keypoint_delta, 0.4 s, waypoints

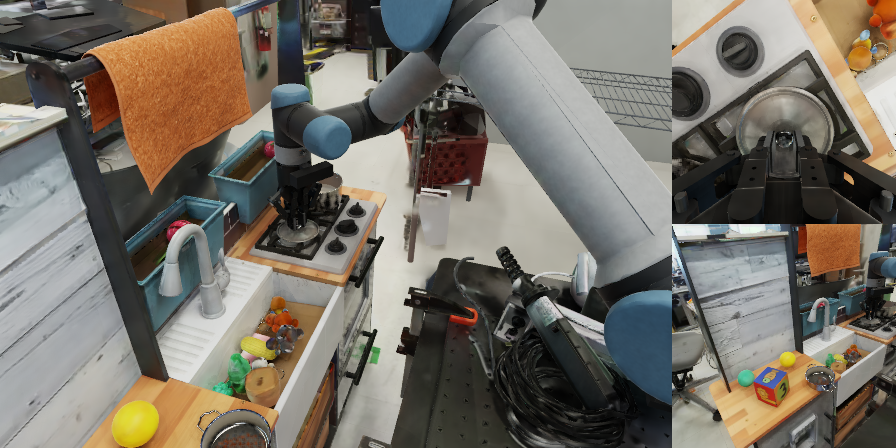R -88 601 915, 0 100 0, -78 0 -62, 17. Camera 664, 0 56 83, 100 0 0

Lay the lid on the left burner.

R493500495513501511487501489
